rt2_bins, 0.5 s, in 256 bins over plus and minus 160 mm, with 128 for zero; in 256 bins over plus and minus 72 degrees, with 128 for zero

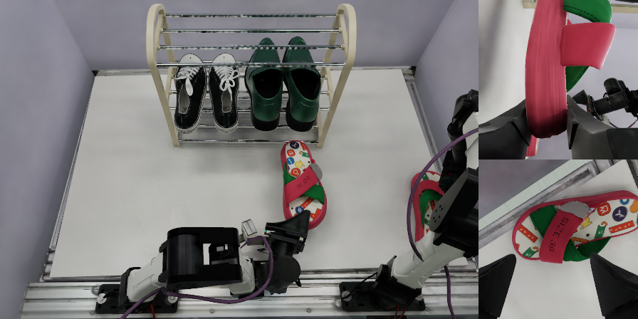R 253 -500 153, -26 -50 -83, -87 50 -3, 88. L 181 -114 93, 96 -26 -6, 7 1 100, 30. Camera -144 44 952, 50 0 -87, -1 -100 -1

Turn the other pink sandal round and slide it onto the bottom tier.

0 126 123 106 125 128 130 0 141 120 125 130 127 117 255
